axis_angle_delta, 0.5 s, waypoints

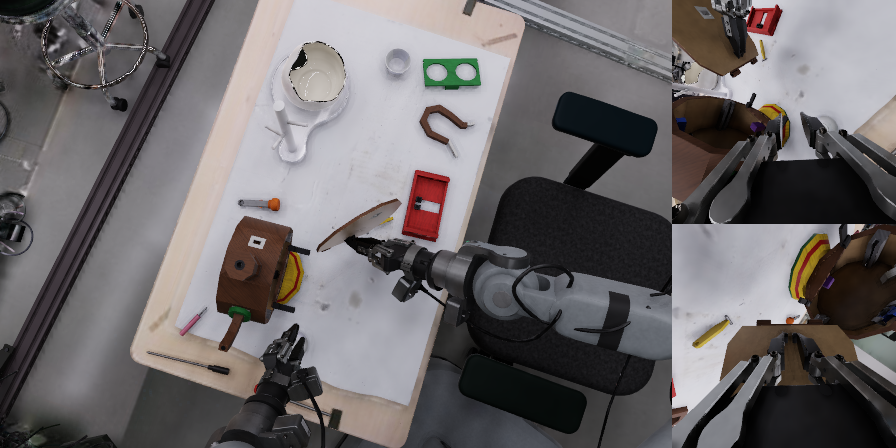R 424 -331 108, 79 23 -57, 31 65 69, 20. L 401 -131 113, 19 -58 -79, -76 42 -49, 26. Camera 399 -233 1037, 8 -11 -99, -78 -62 1

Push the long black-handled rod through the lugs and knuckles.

right position: 0.0 1.1 -0.1; rotation: 0.75 0.34 -0.57 10.4; gripper: 0.0
left position: 0.8 2.8 -1.3; rotation: 0.90 -0.31 -0.29 11.0; gripper: 2.6
